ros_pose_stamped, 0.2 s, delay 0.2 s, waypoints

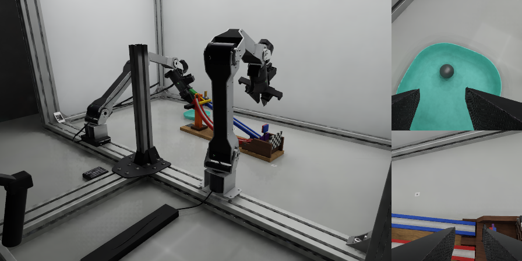R 376 -218 207, 60 15 -79, -2 -98 -21, 27. L 565 265 82, 32 -47 -82, -86 -51 -4, 45. Camera -594 -693 500, 72 59 -36, 63 -78 0
right_pose: {position: {x: 0.3760, y: -0.2175, z: 0.2074}, orientation: {x: -0.945, y: 0.043, z: -0.311, w: 0.095}}
right_gripper: {position: 0.0266}
left_pose: {position: {x: 0.5655, y: 0.2649, z: 0.0818}, orientation: {x: 0.826, y: -0.477, z: 0.271, w: 0.130}}
left_gripper: {position: 0.0454}

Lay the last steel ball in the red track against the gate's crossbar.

right_pose: {position: {x: 0.3760, y: -0.2176, z: 0.2073}, orientation: {x: -0.945, y: 0.042, z: -0.311, w: 0.096}}
right_gripper: {position: 0.0263}
left_pose: {position: {x: 0.5642, y: 0.2625, z: 0.0746}, orientation: {x: 0.823, y: -0.477, z: 0.276, w: 0.140}}
left_gripper: {position: 0.0457}
